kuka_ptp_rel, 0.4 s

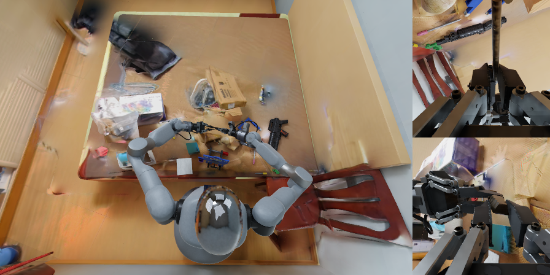R joints -14 44 -43 84 112 -26 -6, 553 -9 244, 36 81 -47, 24 -57 -79, 20. L joints -8 -53 79 -64 134 33 -32, 559 11 233, 16 -92 -36, 93 2 37, 12. Camera 68 44 1454, 32 2 -95, 8 -100 1

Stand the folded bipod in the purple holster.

R: PTP_REL {A1 -0.07, A2 -0.01, A3 0.07, A4 0.21, A5 -0.33, A6 0.29, A7 0.02}
R: GRIP(0.0)
L: GRIP(24.9)
